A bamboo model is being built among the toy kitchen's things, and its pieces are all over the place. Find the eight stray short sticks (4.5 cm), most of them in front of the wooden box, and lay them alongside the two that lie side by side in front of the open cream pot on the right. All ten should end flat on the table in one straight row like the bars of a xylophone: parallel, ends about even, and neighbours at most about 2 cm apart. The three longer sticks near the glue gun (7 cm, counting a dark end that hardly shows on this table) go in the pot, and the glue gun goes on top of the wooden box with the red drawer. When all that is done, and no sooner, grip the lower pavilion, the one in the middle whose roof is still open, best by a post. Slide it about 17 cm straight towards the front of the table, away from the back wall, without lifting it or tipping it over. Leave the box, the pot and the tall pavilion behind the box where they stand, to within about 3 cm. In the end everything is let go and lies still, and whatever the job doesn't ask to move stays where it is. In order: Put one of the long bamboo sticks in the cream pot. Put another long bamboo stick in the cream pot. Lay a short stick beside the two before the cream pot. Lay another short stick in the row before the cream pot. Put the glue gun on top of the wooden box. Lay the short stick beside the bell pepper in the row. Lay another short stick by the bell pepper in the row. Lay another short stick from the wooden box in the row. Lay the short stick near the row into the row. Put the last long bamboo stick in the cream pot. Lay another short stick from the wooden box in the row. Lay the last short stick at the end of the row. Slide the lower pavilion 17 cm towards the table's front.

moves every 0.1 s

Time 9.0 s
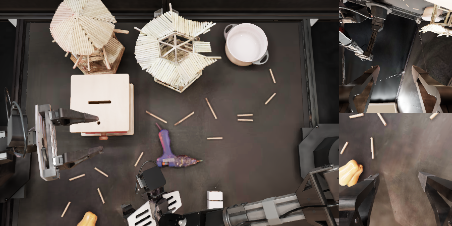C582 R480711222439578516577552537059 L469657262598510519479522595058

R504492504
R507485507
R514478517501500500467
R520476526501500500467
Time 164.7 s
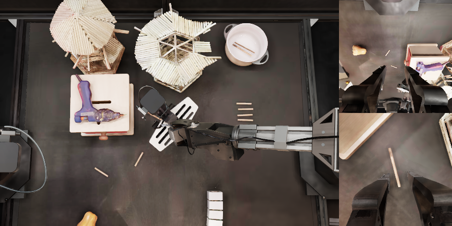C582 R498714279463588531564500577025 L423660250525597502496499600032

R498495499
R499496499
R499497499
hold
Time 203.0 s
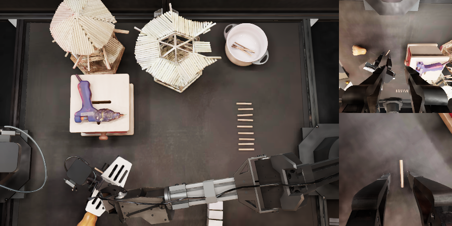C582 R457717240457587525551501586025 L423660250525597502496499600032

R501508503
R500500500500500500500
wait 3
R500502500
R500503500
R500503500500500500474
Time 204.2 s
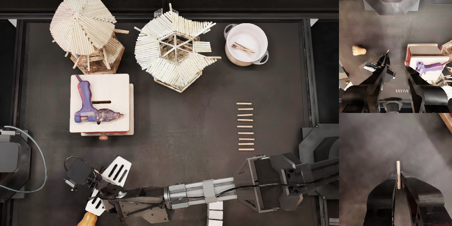C582 R456718240456586525551501586003 L423660250525597502496499600032

R502503500
R502496500
R502489500
R501477500
R500466500
R497467499
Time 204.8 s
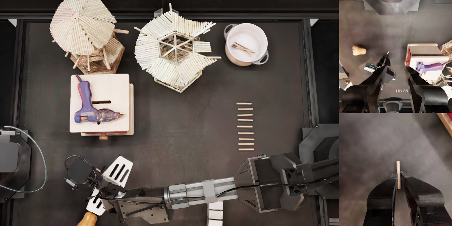C582 R458716241460588526552499586003 L423660250525597502496499600032

R494470499499500503498
R494476499500500504498
R494479499500499504498
R495480499500499504498
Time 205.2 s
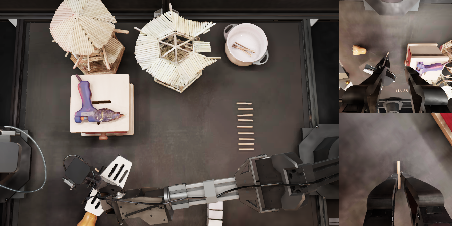C582 R458714240460588526552499585003 L423660250525597502496499600032

R495480498500499504498
R496485499
R497492500
R498495500
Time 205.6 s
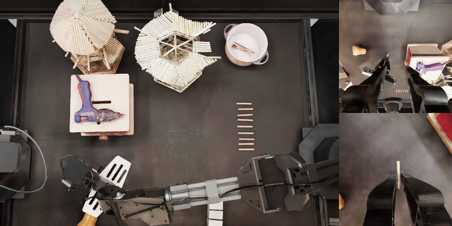C582 R457710240458587525552500586003 L423660250525597502496499600032

R499497499
R499498499
hold
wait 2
R512495501
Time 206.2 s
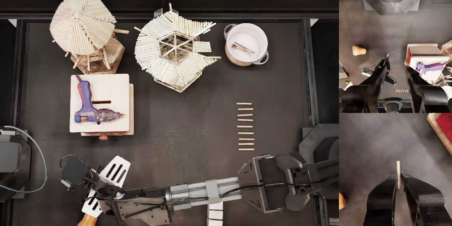C582 R457709241457587525551501586003 L423660250525597502496499600032

R524491503
R535494504499499499498
R541500504499498498498
R544504503499498497498
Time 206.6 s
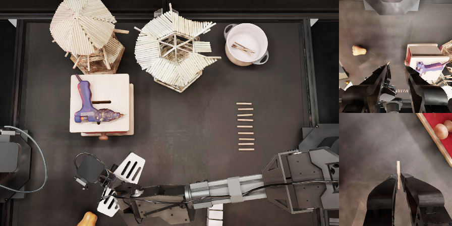C582 R467704242455586523549502587003 L423660250525597502496499600032

R546506505500498497498
R546508505500497497498
R547509505500497497498
R534510504500498497498
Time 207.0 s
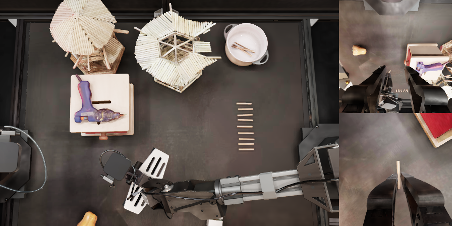C582 R481703243455587521546502589003 L423660250525597502496499600032

R534511504499498496498
R539512505499497496498
R546512506499496496498
R534513505500497496498
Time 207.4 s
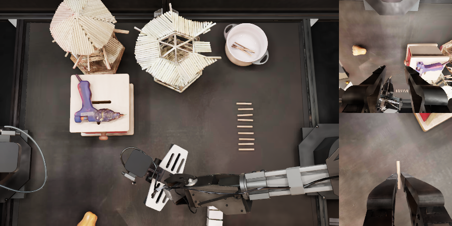C582 R493702244454587518542503591003 L423660250525597502496499600032

R535514505500496495498
R541515505500495494498
R547514506499494494498
R535515505499496495498
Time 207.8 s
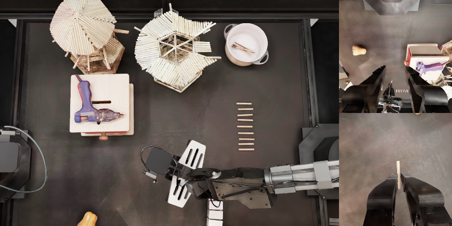C582 R504701246455588515535502593003 L423660250525597502496499600032

R536516505499496495498
R541517505499495494498
R547516505499494494498
R536516504500497494498
